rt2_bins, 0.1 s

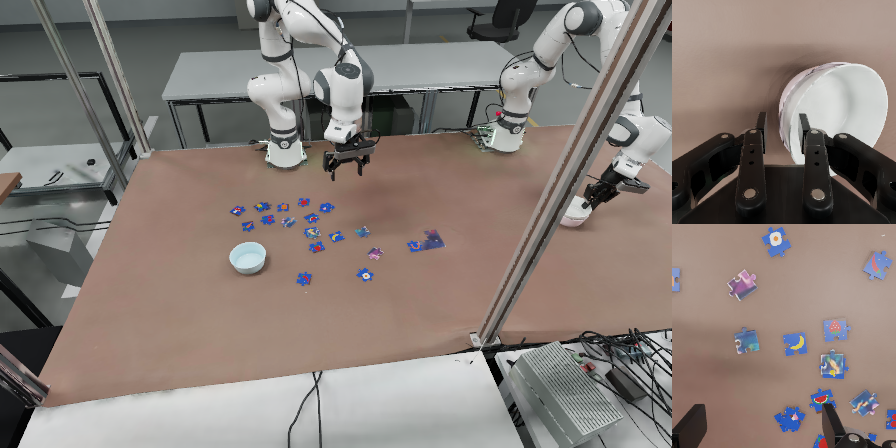R 493 -328 257, 0 0 -100, 20 -98 0, 88. L 526 599 65, -1 -26 -97, 2 -97 26, 31. Camera 1492 -486 987, -73 9 -68, 12 99 0

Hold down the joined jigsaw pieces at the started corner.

0 128 131 119 128 128 130 0 128 129 135 128 128 128 165
